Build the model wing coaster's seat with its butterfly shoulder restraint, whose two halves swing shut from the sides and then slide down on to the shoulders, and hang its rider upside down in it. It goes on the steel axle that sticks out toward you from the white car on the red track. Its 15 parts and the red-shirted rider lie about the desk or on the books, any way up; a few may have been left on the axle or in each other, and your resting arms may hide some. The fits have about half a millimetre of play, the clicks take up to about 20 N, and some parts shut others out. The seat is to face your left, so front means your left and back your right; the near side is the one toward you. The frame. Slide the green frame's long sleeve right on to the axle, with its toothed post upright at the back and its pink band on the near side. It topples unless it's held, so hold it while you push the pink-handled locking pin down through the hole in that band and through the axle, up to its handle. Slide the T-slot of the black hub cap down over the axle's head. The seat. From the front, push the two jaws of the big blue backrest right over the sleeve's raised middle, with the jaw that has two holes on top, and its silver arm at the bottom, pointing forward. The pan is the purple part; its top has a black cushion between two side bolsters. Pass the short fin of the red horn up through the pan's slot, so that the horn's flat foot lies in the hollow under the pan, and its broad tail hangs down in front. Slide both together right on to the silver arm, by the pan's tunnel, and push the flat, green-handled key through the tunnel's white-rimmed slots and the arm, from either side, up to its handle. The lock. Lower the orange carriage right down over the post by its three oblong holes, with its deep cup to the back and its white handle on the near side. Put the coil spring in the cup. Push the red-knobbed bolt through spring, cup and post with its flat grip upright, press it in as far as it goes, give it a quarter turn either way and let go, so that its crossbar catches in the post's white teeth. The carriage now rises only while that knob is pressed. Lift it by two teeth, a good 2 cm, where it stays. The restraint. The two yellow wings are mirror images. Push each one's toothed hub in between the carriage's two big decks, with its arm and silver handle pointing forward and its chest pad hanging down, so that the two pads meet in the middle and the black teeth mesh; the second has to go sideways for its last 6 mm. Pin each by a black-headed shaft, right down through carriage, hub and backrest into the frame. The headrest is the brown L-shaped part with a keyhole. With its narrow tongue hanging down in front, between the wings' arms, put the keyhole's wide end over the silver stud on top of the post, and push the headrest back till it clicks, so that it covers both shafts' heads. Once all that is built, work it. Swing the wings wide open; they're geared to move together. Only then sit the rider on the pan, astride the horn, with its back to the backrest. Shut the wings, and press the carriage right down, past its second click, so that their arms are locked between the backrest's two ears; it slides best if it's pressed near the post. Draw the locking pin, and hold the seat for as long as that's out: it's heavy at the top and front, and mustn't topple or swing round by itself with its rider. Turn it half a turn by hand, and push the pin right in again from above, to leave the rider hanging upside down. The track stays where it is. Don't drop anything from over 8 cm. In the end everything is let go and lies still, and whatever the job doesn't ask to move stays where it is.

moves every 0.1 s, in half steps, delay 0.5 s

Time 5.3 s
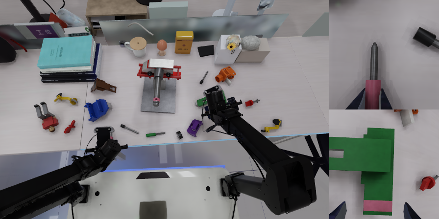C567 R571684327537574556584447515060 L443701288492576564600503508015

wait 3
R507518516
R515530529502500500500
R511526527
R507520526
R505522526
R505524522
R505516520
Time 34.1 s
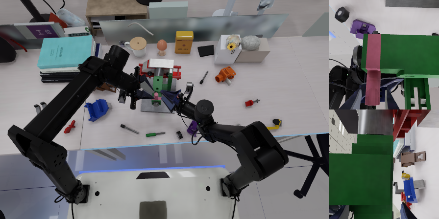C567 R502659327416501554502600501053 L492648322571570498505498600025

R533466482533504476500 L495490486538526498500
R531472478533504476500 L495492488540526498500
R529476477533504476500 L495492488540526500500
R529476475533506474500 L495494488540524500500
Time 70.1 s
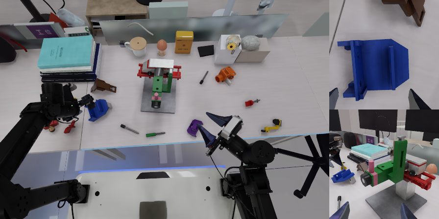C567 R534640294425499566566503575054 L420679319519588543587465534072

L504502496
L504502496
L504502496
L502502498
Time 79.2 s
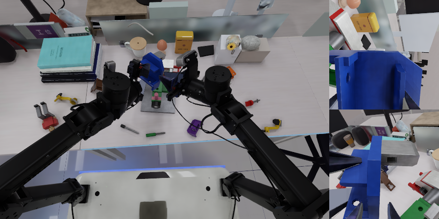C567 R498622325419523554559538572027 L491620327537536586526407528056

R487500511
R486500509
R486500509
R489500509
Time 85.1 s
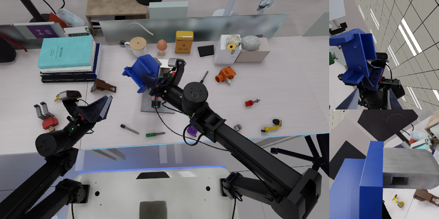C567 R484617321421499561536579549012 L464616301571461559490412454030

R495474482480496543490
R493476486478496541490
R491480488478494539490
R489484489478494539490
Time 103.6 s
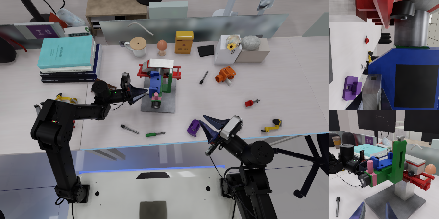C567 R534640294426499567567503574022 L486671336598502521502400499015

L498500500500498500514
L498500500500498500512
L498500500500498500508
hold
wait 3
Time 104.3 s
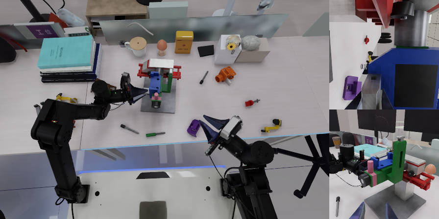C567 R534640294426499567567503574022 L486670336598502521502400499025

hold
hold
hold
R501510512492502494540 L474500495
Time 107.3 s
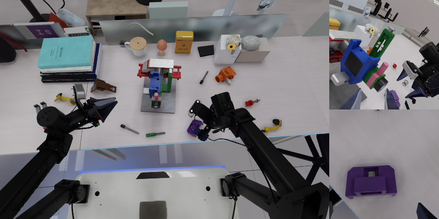C567 R544684303475595520556498582087 L461638308584500555549457425025

R498500494 L489508487517492515500
R498500494 L489506487517492515500
R498500494 L492508494511494511500
L492508494509494511500
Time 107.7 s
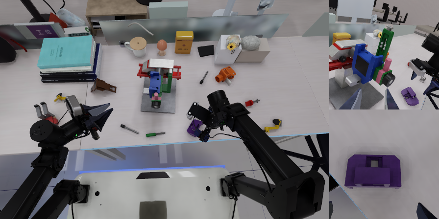C567 R545685302480597514552498585087 L458638302579499561559479422025

L492508494509494511500
L492510492511494511500
L492510494509494511500
L494506498506496506500
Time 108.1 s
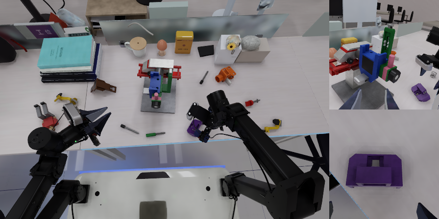C567 R545685301480597514552499585087 L457639299577498564563490423025

L496506502
L498504504
L500502504
hold
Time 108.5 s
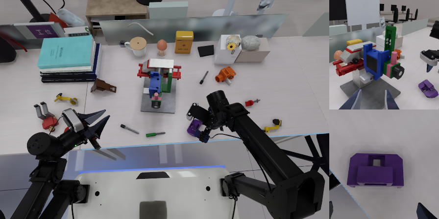C567 R545685301480597513552499585087 L456640297575498566566500425025

hold
hold
hold
hold
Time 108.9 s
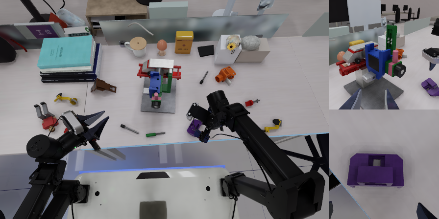C567 R545685301480597513552499585087 L455640297574498567567501426025

R494524504
R490544505
R492536508
R491528512
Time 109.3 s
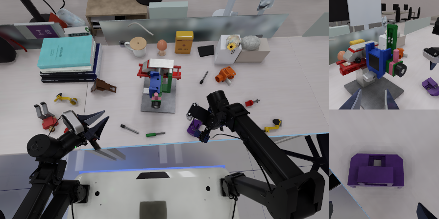C567 R545685301480597513552499585087 L455640297574498567567501426025

R491528512
R493530510500500500500
R495524510
R496516508
R496514508
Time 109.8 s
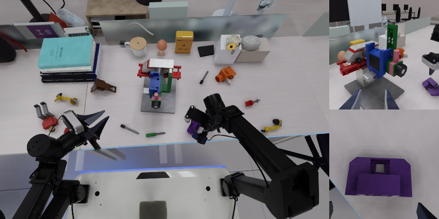C567 R543692301479597513551500586087 L455640297574498567567501426025

R498514508
R498516506
R498516506
R496516506
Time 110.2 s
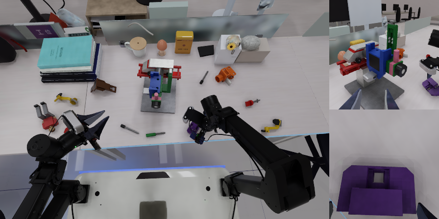C567 R542697302479597512551500586087 L455640297574498567567501426025

R498510506502502500460
R500504504502502500460
R502502504502500500460
R502502504500500500460
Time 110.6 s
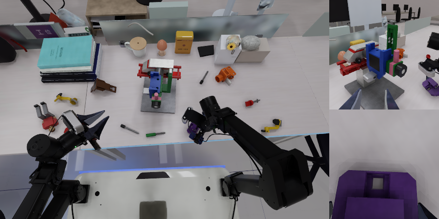C567 R542699302479597512551500586087 L455640297574498567567501426025

R500502504500500500460
hold
hold
hold
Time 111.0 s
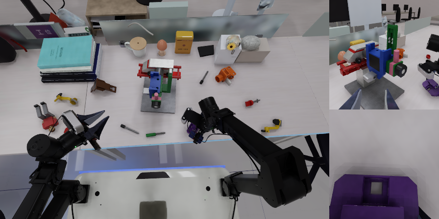C567 R541700302479597512551500586076 L455640297574498567567501426025

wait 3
R500472502 L516488505496508500521
R500444500 L532478508490516499521
R496424494506494500490 L544476508486522499511
R495422484508490500490 L550480507482526499500
R497440484506490498490 L540486504486520497500
R493450478514484497490 L546484504484524497500
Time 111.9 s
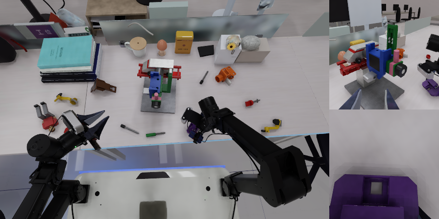C567 R541699302479597512551500586076 L456639298575499566566501425034

R492450470522476497490 L560476507480530499500
R495464476516482497490 L544484502484522499500
R497468476516482497490 L546490500484522499500
R496464468522478497490 L562488505480528501500
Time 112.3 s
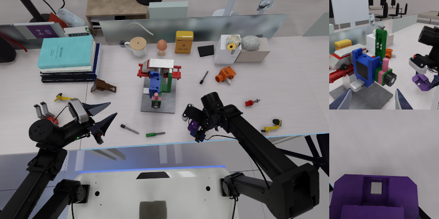C567 R540686302477596516548497588076 L464634301583503556556495417045

R497468476518482499490 L548490500484522499500
R499470476518482497490 L548494498482522501500
R500468470522478497490 L562490499480528501500
R499472476520482499490 L550494497484524501500
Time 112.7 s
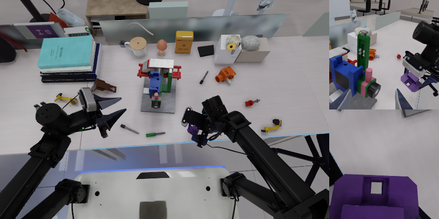C567 R538679297475594524537487592076 L473630303590507543543487411045

R501472480520484499490 L552498493482524501500
R501468476524480499490 L564496493480528501500
R501472480520484499490 L552498493484522501500
R503474482520484499490 L553502489482522503500
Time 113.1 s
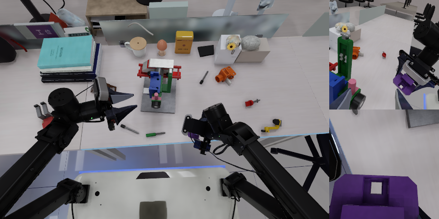C567 R537672291471590533524474593076 L484627304596511527529479407045

R505470482524484501490 L565500487482526503500
R505470486522486501490 L557506485482524503500
R502468492524488501490 L555510483482524503500
R502464494526486503490 L563506479482526503500
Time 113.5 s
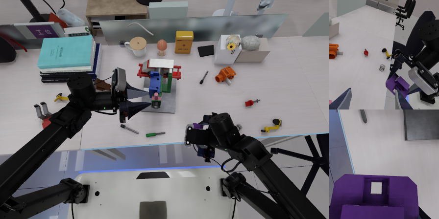C567 R536666287465585540514462592076 L495626304598513512515470406045

R502464498524488503490 L557508479482524503500
R497456512526490505490 L555512477482524503500
R495444524530492510490 L561512473482526505500
R495442526530494510490 L555512473482524505500
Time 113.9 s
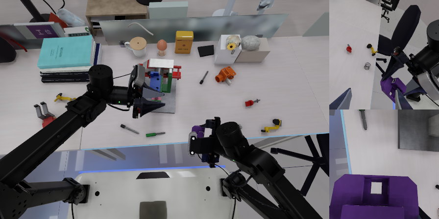C567 R537661284460578547506451587076 L506626304599515497503462408045

R494436534529494512490 L548514470484522505500
R496436538527496511490 L541512472486520503500
R494438538527496511490 L537510474486518503500
R495454526522496507490 L525506477488514503500
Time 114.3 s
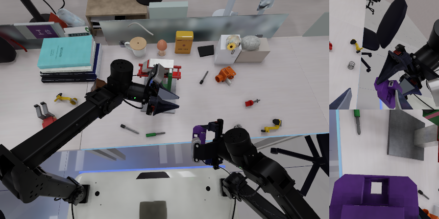C567 R537654285453568557501436577076 L520629300596516479489452413045

R495462522518496507490 L509502486492508502500
R499464522516498505490 L498500492
R499464522516498505490 L496498492
R499466518514498505490 L496498492
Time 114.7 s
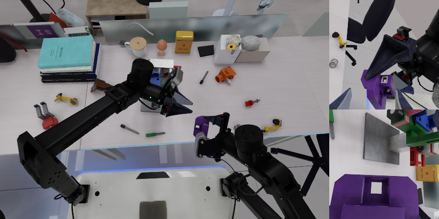C567 R537646291449557564504427568076 L528631297594516469482446418045

R499470514512498505490 L496498494
R499472514512498505490 L498500496
R499472514512498505490 L498500496
R499472514512498505490
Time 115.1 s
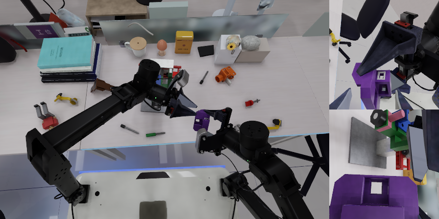C567 R536641295446551567505422563076 L530631296593516466481444419045

R497474510510498503490
R498478506510500503490
R500482504508500502490
R502486504
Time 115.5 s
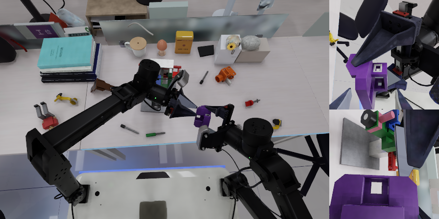C567 R537639297445548569506420560076 L530631296592516465479443420045

R500488504
R498488502
R500490502
R502492502
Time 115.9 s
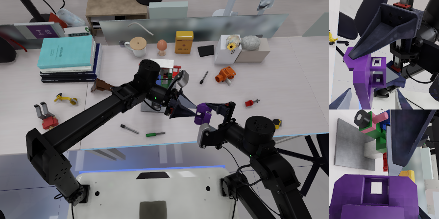C567 R537637298444545570507419558076 L529631296592516465480443420045

R500496502
hold
hold
hold
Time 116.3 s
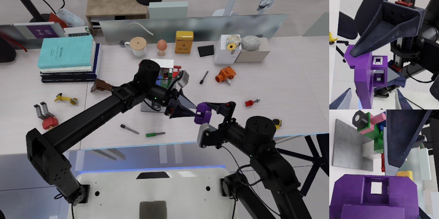C567 R536637298444545570507418557076 L529631296592516465480443421045

hold
L516502495
L529504489
L535506488
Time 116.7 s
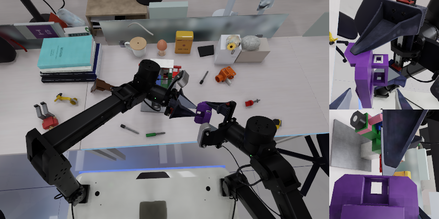C567 R536636298444544570507418557076 L529631296592516465480443420045

L532508496
L520506503
L518504503
L518504503
L522506501
L522504501
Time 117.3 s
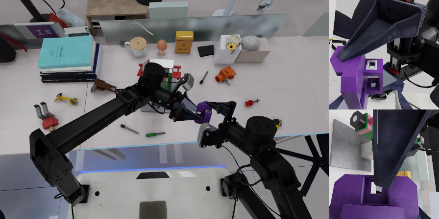C567 R536636298444544570507418557076 L534632292592516463479442421045

L520504501
L518504501
L512504505502496500460
L508502506502496500460
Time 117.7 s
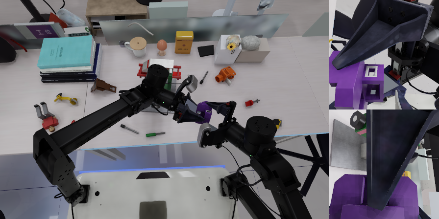C567 R536636298444544570507418557076 L536632292592516464479442421045

L506498500502500498470
L506500500502500498470
L504500500502500498470
L504498500
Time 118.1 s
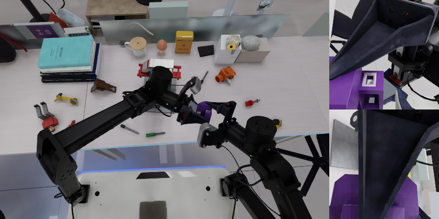C567 R536636298444543570507418556076 L539633292592517465481442421032

L504498500
L504500500
hold
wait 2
R500500498498500500514
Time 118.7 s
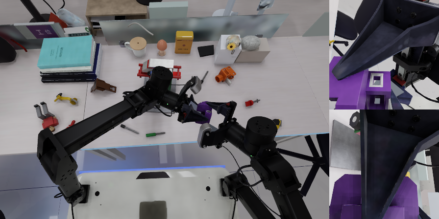C567 R536636298444543571507417556076 L539633292592516465480443420032

R500500498500500500512
R500502498500500500509
L498500506
L496500508
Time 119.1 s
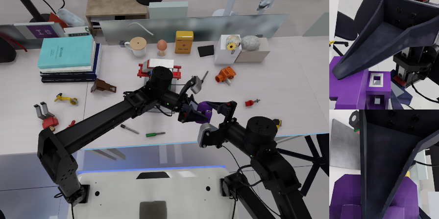C567 R537636298444543571507417556076 L539633292592516465480443420032

L498500506
hold
hold
hold
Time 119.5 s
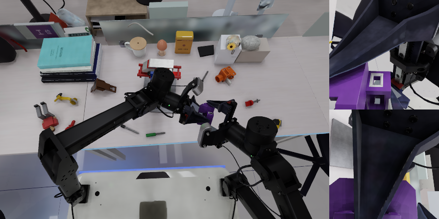C567 R537636298444543571507417556086 L540633290592516465479443420032

hold
R515488481 L492498504508500496490
R530478459 L484494509518498493490
R535468448498498504500 L473492513527496487490
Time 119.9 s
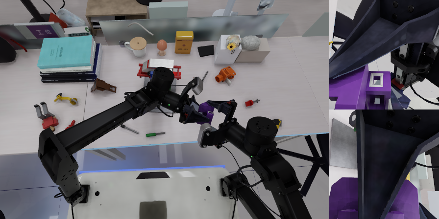C567 R537636298444543571507417556086 L540633291592516465480443420032

R535470446497498510500 L467484514533496484490
R514490471493500522500 L465482516539496482490
R488502495490502532500 L465484514541496484490
R481508513488504537500 L463486512541496484490
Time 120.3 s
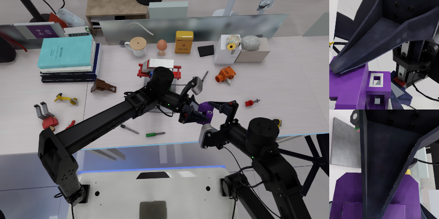C567 R540634295446543572509417556086 L539634292593516466479447418032

R485502519490508542500 L463486512541496484490
R483500517490506542500 L463486512543494484490
R483500515490504542500 L463486510543494484490
R483502511490502542500 L464488508543494486490
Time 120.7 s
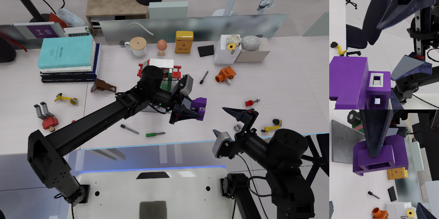C567 R544631291443538573523422559086 L531632296595514472477471407032

R484502509488502541500 L463488510543494488490
R484500507488502541500 L464490508543494488490
R484502507488500541500 L464492508543494488490
R482502503486498541500 L464492506543494488490
